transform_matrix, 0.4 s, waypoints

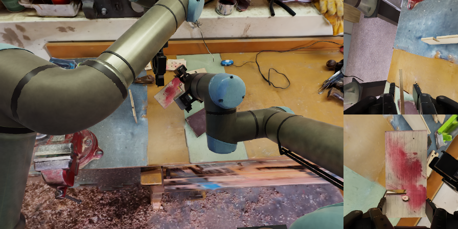R 552 -75 164, 66 23 -71, 49 58 65, 64. L 548 10 178, -71 -2 -70, 69 22 -70, 31. Camera 100 4 742, 48 -5 -87, -6 -100 2
right matrix: -0.562 0.495 0.663 0.552 0.781 0.581 0.229 -0.075 -0.271 0.647 -0.713 0.164; gripper: 0.064
left matrix: -0.164 0.685 -0.709 0.548 0.976 0.217 -0.016 0.010 0.143 -0.695 -0.705 0.178; gripper: 0.031

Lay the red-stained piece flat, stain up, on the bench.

right matrix: -0.642 0.575 0.507 0.520 0.734 0.652 0.191 -0.066 -0.221 0.495 -0.841 0.133; gripper: 0.024
left matrix: -0.009 0.921 -0.390 0.633 0.999 0.024 0.033 0.135 0.040 -0.390 -0.920 0.159; gripper: 0.059
